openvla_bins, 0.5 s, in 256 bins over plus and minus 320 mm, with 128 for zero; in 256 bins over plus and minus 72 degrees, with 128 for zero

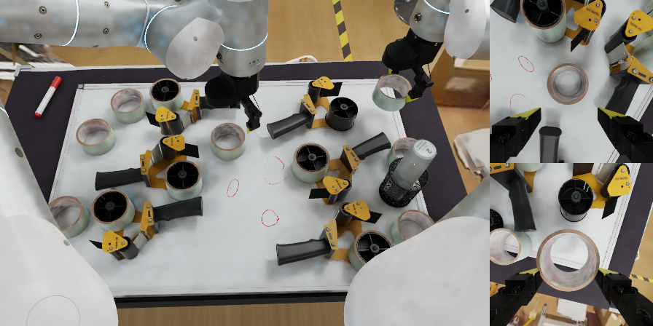R 396 -191 1023, -1 51 86, -28 -83 49, 82. L -11 -110 980, 0 51 86, -51 -74 44, 86. Camera 894, 0 -51 -86

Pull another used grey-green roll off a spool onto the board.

128 140 147 128 128 128 140 125 138 142 128 128 128 255
